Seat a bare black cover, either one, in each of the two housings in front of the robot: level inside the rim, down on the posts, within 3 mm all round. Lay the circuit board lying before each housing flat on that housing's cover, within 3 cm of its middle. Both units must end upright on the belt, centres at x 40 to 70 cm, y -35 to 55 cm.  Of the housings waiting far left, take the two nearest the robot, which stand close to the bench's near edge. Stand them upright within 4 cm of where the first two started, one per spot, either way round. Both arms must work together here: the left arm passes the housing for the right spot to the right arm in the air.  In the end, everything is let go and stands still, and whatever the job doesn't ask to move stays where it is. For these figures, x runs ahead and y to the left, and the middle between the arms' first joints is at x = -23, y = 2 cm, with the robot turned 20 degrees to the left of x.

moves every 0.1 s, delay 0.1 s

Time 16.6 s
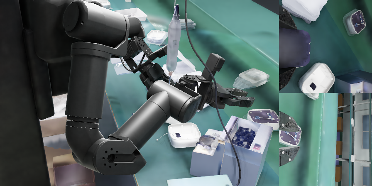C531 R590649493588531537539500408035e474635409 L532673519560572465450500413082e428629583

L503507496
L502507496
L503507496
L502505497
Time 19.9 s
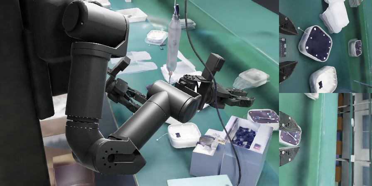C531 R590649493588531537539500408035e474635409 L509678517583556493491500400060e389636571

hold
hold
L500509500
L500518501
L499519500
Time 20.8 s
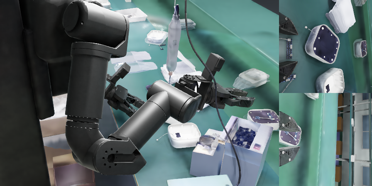C531 R590649493588531537539500408035e474635409 L509685518583556493491500400060e389636570

L500501498
L499501498500501500473
L499501499500501500473
L499502500501500500479
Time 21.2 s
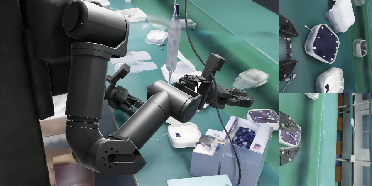C531 R590649493588531537539500408035e474635409 L509685517583555492491500400049e389636570

L499503500501500501489
L499493500500500501489
L499483501500500501489
L503469501500501499490
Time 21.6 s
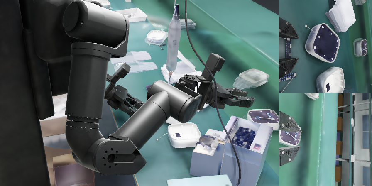C531 R590649493588531537539500408035e474635409 L508684517582557492491500400045e389636571

L508461500500503498490
L521469498500509498490
L533478497500515498490e532500513
L540485499500517497490
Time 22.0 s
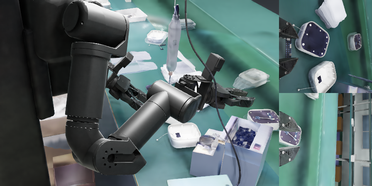C531 R590649493588531537539500408035e474635409 L512674515580557483480499402045e394636574

L540489499500517497490
L526494501501510498490
L522494500501509499490
L521496494500512499490
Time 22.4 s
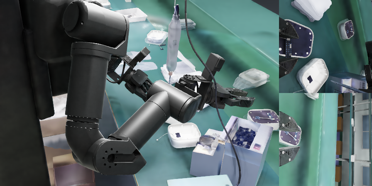C531 R590649493588531537539500408035e474635409 L524672515576556467461500408045e407634580

L525494498501510498490
L517495499501506498490
L513497498500505499490
L511500497500506499490
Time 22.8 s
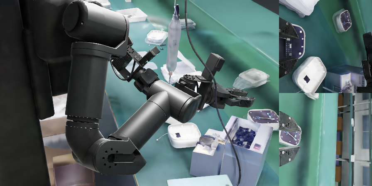C531 R590649493588531537539500408035e474635409 L531672514571557458449500414045e415632583

L512499498500505498490
L510499498500504499490
L509499497500504499490
L510499497500504498490
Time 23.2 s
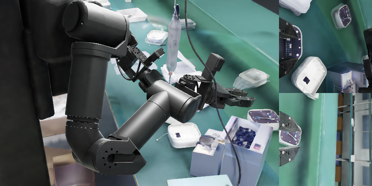C531 R590649493588531537539500408035e474635409 L534673514568557453444500417045e419630584

L509500497500504499490
L507499497
L506496498
L503496498
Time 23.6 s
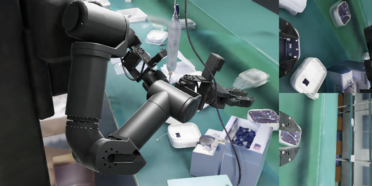C531 R590649493588531537539500408035e474635409 L536675513566557451441500420045e422629584

L502496498
L502496498
L502496498
L502496498
L501497498
L500498499
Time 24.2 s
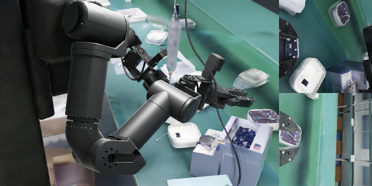C531 R590649493588531537539500408035e474635409 L537674513566556451440500420045e422629584

hold
hold
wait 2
L500502500
L500504500
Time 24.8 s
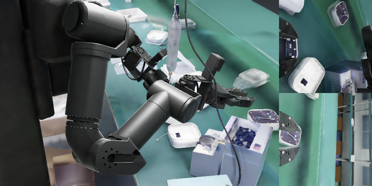C531 R590649493588531537539500408034e474635409 L537673513567556451440500420045e422629584

L500505500500500500514
L499503500500500500512
L499502500500500500509
hold
